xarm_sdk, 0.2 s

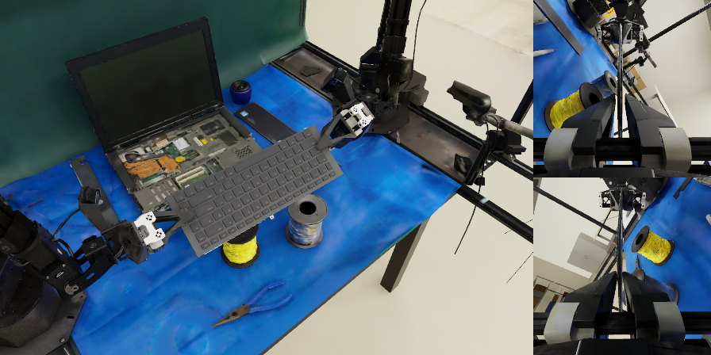R -115 -144 155, -4 100 -5, 52 -3 -85, 5. L -97 162 156, -6 -100 0, -52 3 86, 5. Camera -537 343 747, 52 -43 -73, -63 -77 0
right.set_servo_cartesian([-114.5, -143.8, 155.0, -93.5, -31.3, 4.0])
right.set_gripper_position(66)
left.set_servo_cartesian([-96.9, 161.8, 156.4, 90.0, -31.2, -3.2])
left.set_gripper_position(65)

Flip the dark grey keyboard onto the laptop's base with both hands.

right.set_servo_cartesian([-91.4, -142.9, 164.7, -95.1, -41.9, 4.9])
right.set_gripper_position(0)
left.set_servo_cartesian([-74.5, 161.1, 166.0, 90.2, -41.7, -3.4])
left.set_gripper_position(0)
